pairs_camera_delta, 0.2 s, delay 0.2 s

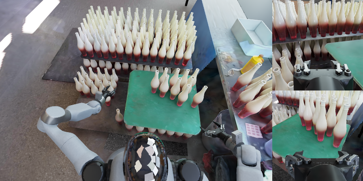R 472 227 1025, -31 -32 90, 93 -31 21, 102. L -204 -30 1338, 36 -51 78, 92 32 -21, 61. Camera 1473, 2 -56 -83

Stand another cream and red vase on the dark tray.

L: position x=+92 y=-16 z=-63 rotation rx=+0.5 ry=+4.3 rz=+6.4 grip=+1
